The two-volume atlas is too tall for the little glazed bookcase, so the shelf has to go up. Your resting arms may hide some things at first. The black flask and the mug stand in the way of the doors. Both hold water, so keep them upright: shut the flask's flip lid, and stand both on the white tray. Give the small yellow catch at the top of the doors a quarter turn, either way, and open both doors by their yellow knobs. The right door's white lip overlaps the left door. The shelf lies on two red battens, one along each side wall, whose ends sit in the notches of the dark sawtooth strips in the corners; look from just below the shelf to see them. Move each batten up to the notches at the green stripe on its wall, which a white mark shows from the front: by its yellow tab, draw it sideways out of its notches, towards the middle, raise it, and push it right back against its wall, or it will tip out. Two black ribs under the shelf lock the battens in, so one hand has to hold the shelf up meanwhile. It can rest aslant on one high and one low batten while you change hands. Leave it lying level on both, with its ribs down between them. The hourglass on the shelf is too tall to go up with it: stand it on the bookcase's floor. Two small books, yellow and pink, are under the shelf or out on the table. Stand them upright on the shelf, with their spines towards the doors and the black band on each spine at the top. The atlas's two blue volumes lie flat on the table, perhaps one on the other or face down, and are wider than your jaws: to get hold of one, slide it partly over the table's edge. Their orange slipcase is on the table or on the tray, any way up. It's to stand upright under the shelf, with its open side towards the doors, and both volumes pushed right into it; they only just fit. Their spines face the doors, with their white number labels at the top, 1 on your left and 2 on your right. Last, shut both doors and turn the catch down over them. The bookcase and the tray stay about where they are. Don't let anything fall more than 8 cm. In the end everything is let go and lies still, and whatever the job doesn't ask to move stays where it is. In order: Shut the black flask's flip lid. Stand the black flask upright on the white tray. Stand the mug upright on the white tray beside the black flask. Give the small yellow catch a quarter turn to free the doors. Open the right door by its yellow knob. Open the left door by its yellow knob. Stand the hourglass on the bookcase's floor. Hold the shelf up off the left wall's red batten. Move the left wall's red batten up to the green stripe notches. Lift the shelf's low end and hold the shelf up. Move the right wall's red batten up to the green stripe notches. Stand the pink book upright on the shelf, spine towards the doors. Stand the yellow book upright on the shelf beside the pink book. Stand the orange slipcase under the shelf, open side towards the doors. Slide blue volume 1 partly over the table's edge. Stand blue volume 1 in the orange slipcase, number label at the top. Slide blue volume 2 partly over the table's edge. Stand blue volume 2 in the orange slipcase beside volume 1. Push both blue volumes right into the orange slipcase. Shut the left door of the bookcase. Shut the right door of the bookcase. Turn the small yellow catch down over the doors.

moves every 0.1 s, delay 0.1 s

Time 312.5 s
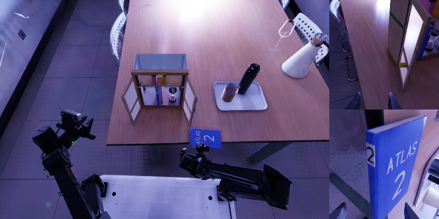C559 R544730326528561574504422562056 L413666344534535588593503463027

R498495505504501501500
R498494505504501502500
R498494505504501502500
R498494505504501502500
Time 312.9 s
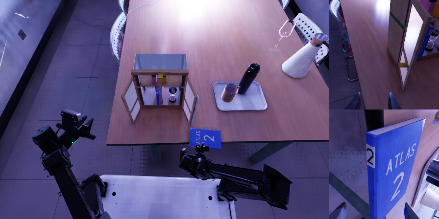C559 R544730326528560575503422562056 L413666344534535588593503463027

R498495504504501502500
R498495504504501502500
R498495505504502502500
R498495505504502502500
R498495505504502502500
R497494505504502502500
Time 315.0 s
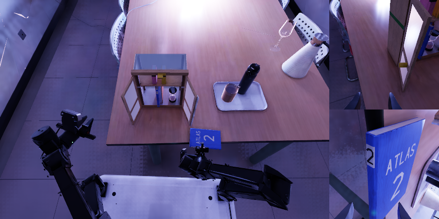C559 R544730326528560575502422562033 L413666344534535588593503463027

R498495505504502502476
R498494505504501502492
R497494505504501502500
R497494505504501502500
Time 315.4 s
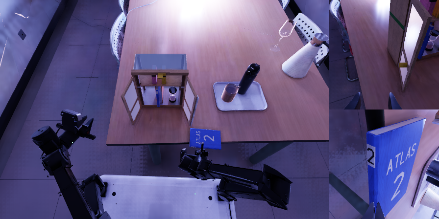C559 R544730326528560575503422562000 L413666344534535588593503463027

R498494505504501502500
R498495505504502502500
R498495505504502502500
R498495505504501502500
R497494505504501502500
R497494505504501502500
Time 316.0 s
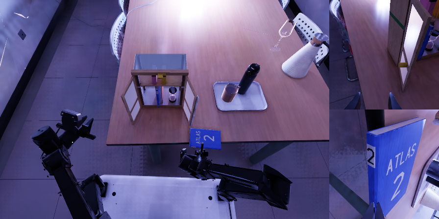C559 R544730326528560575502422562000 L413666344534535588593503463027

R498495505504502502500
R498494505504502502500
R498494505504502502500
R498494505504501502500
R498494505504501502500
R497495505504501502500
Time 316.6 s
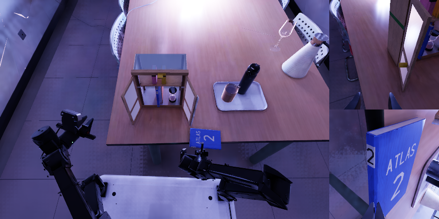C559 R544730326528560575502422562000 L413666344534535588593503463027

R498495505504502502500
R498495505504502502500
R498495505504502502500
R498494505504502502500
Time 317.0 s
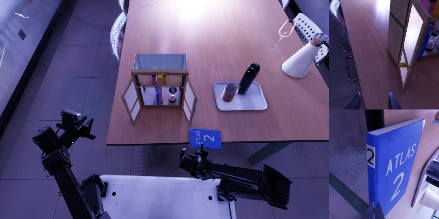C559 R544730326528560575502422562000 L413666344534535588593503463027

R498494505504501502500
R498494505504501502500
R498495505504502502500
R498495504504502502500
R498495504504502502500
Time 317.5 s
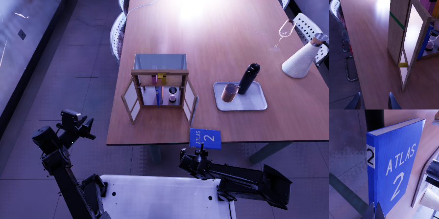C559 R544730326528560575502422562000 L413666344534535588593503463027

R498494505504502502500
R498494505504501502500
R498494505504501502500
R498494505504501502500
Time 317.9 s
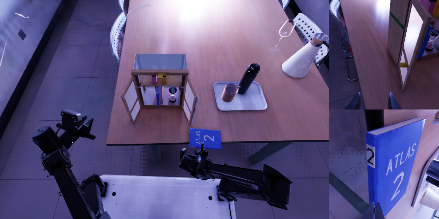C559 R544730326528560575502422562000 L413666344534535588593503463027

R498495505504501502500
R498495505504501502500
R498495505504502502540
R498495505504502502540
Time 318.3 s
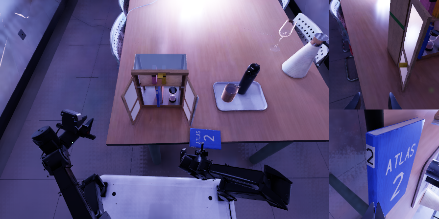C559 R544730326527560575502421562000 L413666344534535588593503463027

R498495505504502502540
R497494505504502502526
R497494505504502502512
R498494505504501502500
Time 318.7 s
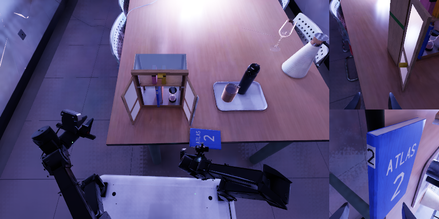C559 R544730326528560575502422562053 L413666344534535588593503463027

R499494505504501502500
R498495504504501502500
R498495504504502502500
R498495505504502502500
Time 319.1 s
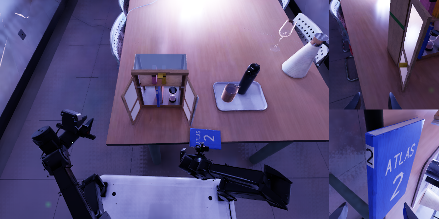C559 R544730326528560575502422562054 L413666344534535588593503463027

R498495505504502502500
R498495505504501502500
R498494505504501502500
R498494505504501502500
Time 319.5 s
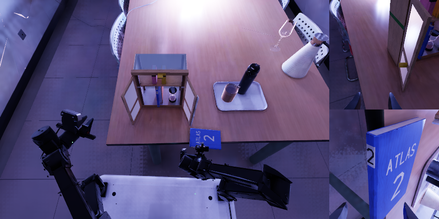C559 R544730326528560575502422562054 L413666344534535588593503463027

R498495505504502502500
R498495504504502502500
R498495504504502502500
R498494505504501502500
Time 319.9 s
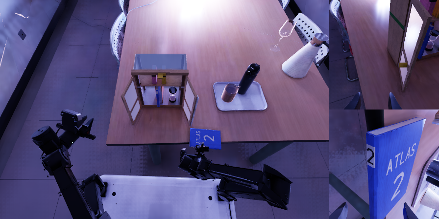C559 R544730326528560575503422562054 L413666344534535588593503463027

R498494505504501502500
R498494505504501502500
R498495505504501502500
R498495505504501502500
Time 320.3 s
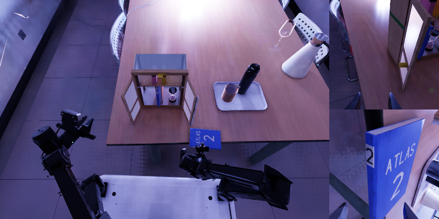C559 R544730326528560575503421562054 L413666344534535588593503463027

R497495505504502502500
R497495505504502502500
R498495505504502502500
R498494505504502502500
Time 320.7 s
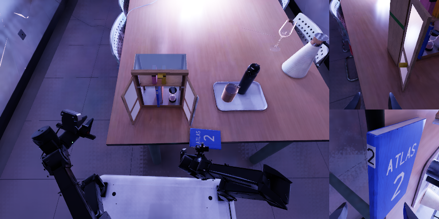C559 R544730326528560575502422562054 L413666344534535588593503463027

R498494505504501502500
R498494505504501502500
R498494505504501502500
R498495504504502502500
R498495504504502502500
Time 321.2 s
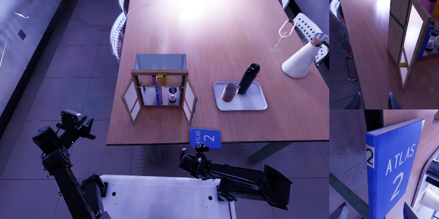C559 R544730326528560575502421562054 L413666344534535588593503463027

R498495505504502502500
R498494505504501502500
R498494505504501502500
R497495505504501502500
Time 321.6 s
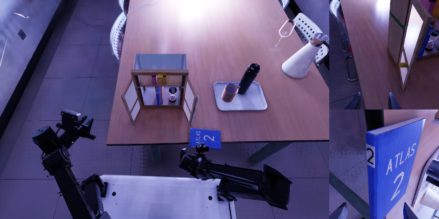C559 R544730326528560575503422562054 L413666344534535588593503463027

R498495505504501502500
R498495505504502502500
R499497511505502502500
R500499517506503503500
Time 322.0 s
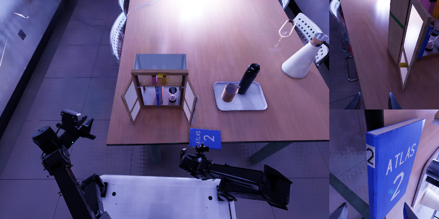C559 R544730327528560575503421562054 L413666344534535588593503463027

R500503522506502503500
R500504522505502503500
R498504520504501503500
R496500513504500503500
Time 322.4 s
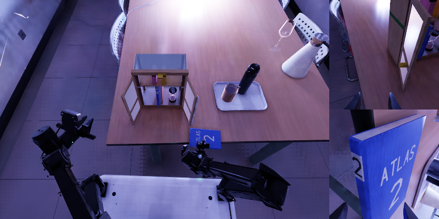C559 R546733332530558576504420560054 L413666344534535588593503463027

R497500511504500503500
R499501511503501502500
R499501512503501502500
R498500511503501503500
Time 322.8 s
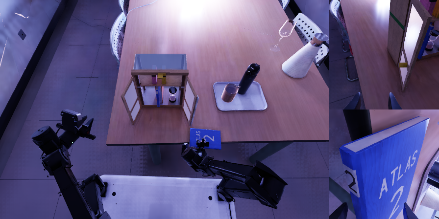C559 R546735335529558576504420560054 L413666344534535588593503463027

R498500511503501503500
R499500511503501503500
R499499510504500503500
R498497508504500502500
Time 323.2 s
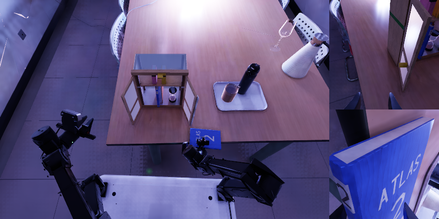C559 R547737337529558576505420560054 L413666344534535588593503463027

R497496506504501502500
R497495505503501502500
R497495506503502503500
R498495506503502503500
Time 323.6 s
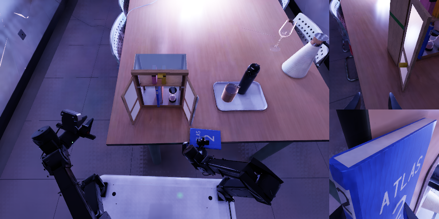C559 R547738338529558576504420560054 L413666344534535588593503463027

R498495505503501503500
R498495504504501502500
R498495504504501502500
R498494505504502502500
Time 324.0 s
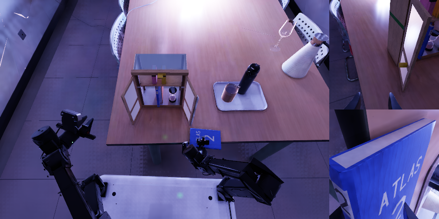C559 R547738338528558576504420560054 L413666344534535588593503463027

R498494505504502502500
R498494505504502502500
R498494505504502502500
R499494505504502502500
R499494506504502502500
R499495505503502502500
R499495504503501502500
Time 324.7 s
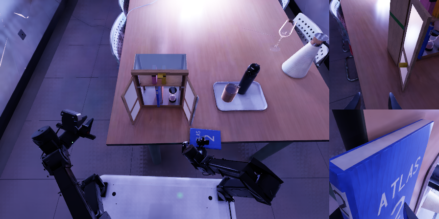C559 R547738338528558577505420559054 L413666344534535588593503463027

R499496504503501501500
R499497503
R499496503
R500496504502502501500
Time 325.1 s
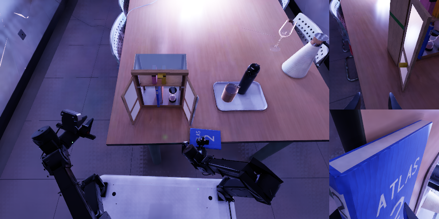C559 R547738338528558577505419559054 L413666344534535588593503463027

R500496503502502501500
R500496503502501501500
R500497503
R500497503502501501500
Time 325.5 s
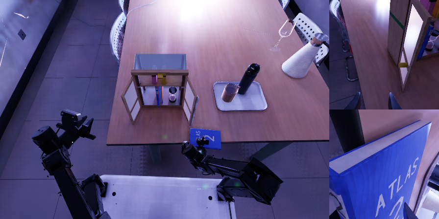C559 R547737338528558577505419559054 L413666344534535588593503463027

R499497503502501501500
R500493504
R500489504
R500483506
R501480506
R501478507501500500500
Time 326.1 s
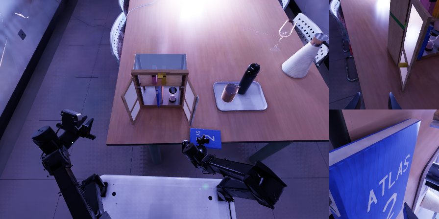C559 R547734339528558577505419559055 L413666344534535588593503463027

R501477507
R501477507500500500500
R501477507
R501485505501501500460
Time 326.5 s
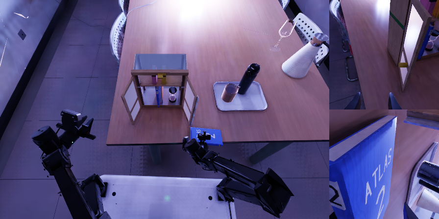C559 R547726341528559576505420560055 L413666344534535588593503463027

R500493503501501500460
R500496503501501501460
R499495504502501501477
R498496503502500501485
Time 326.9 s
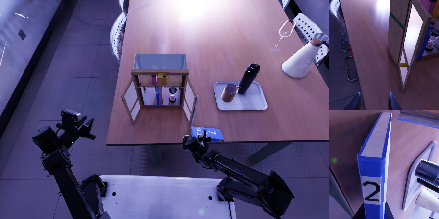C559 R548724341529559575504421561015 L413666344534535588593503463027

R499497503502500501485
R499497503502500501485
R499497503
R498497502
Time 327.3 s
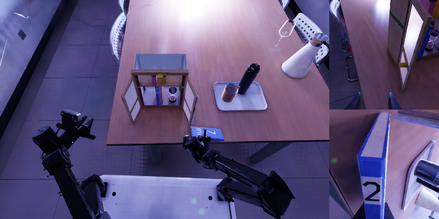C559 R548724341529559576504420560015 L413666344534535588593503463027

R498497502
R499497503
R499498502
R499498502
R499497502
R499497502
R499498502
R499498502
R499498502
R499498502
R499498502
R499498502
R499498502
R499498502
R499499501
hold
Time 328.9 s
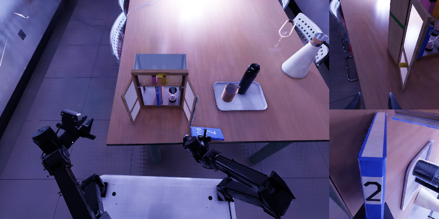C559 R548723342529558576504420559014 L413666344534535588593503463027

hold
R497495494
R495490488
R489482481501502504490
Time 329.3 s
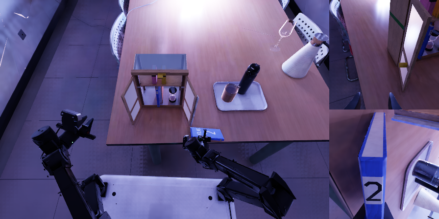C559 R547723341528558576504420559014 L413666344534535588593503463027

R486474478504505507490
R485473485508509512490
R485477493510511515490
R482479499512510517490
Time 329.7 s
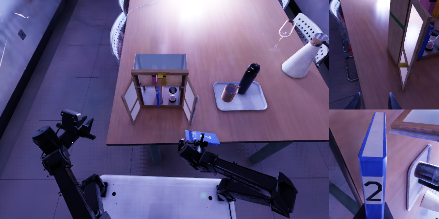C559 R540717333523561576512421560014 L413666344534535588593503463027

R480480502513509518490
R479481505513508518490
R478480507514508519490
R477480508514508519490
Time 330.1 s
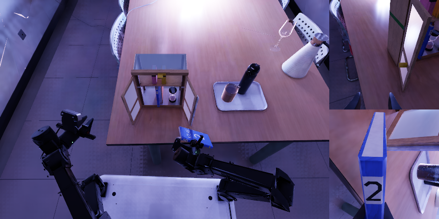C559 R530712332515556581537420548014 L413666344534535588593503463027

R477480509514508520490
R477481511514507520490
R477480512514508520490
R478481513514508520490
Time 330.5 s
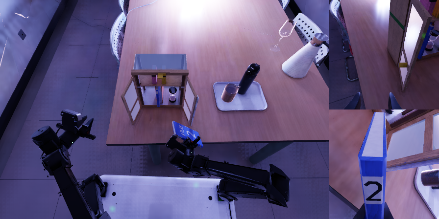C559 R520709335508549587557426536014 L413666344534535588593503463027

R479482514513508520490
R479483515513509521490
R479484516512509521490
R479484518513510522490
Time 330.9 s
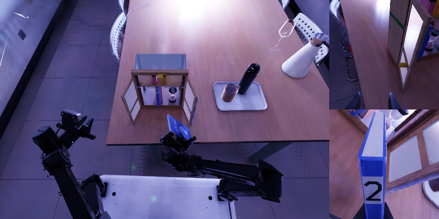C559 R513707339505541591572436525014 L413666344534535588593503463027

R480484519513510522490
R481487521512510522490
R481488523512510522490
R480490525512510522490
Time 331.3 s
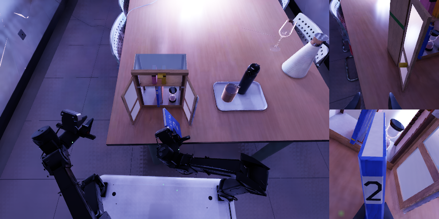C559 R502706346504530595588454511014 L413666344534535588593503463027

R480490526512509523490
R481492526511508522490
R484493523510507520490
R487493519508506516490
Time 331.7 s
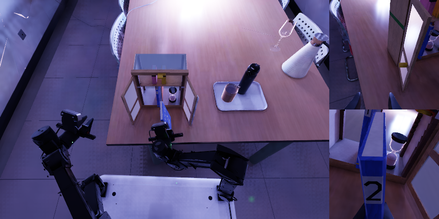C559 R494707355505520598597475500014 L413666344534535588593503463027

R490493516507505514490
R493494514506504512490
R495495511505504510490
R495494509504503509490
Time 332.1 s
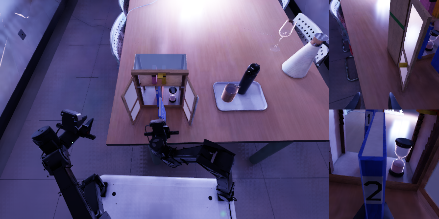C559 R490708361507515599599487495014 L413666344534535588593503463027

R496493508504503508490
R496494507504503508490
R497495507504503507490
R497495507504503507490
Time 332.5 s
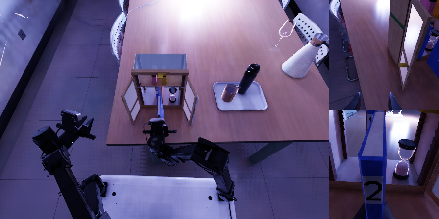C559 R488708364507512599600493493014 L413666344534535588593503463027

R498494506503502506490
R500493503502502505490
R500493502502501504490
R500493501502501503490
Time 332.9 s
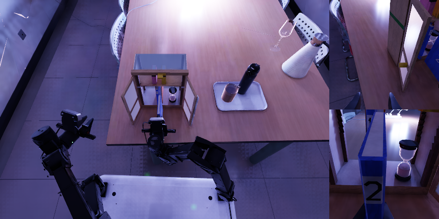C559 R487709365508511599600495492014 L413666344534535588593503463027

R500493501502501503490
R501494501502501503490
R501494501501501503490
R501494501501501503490
